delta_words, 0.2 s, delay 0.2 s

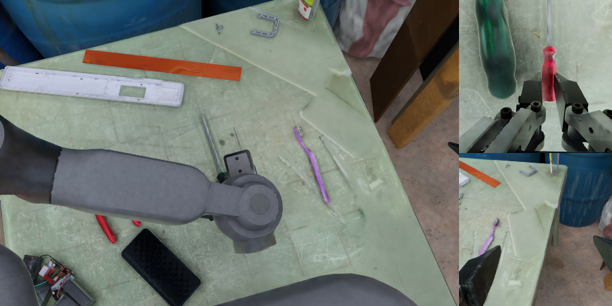R 403 673 296, -47 60 65, 81 -2 59, 88. L 59 870 204, 11 97 22, 96 -16 22, 13. Camera 916, 0 94 35, 100 0 0

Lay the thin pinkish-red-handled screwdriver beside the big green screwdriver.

L right 7 down 28 away 7 ccw 1 close 13
